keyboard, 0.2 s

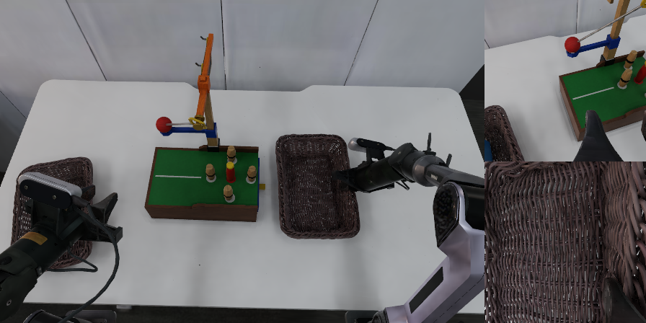R 281 817 375, -30 94 19, 95 30 -1, 13. L -249 564 237, 26 53 81, 95 0 -31, 37. Camera 884, 1 88 48, 100 -1 0

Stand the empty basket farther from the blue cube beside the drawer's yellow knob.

R> a15 f2 s2 x13
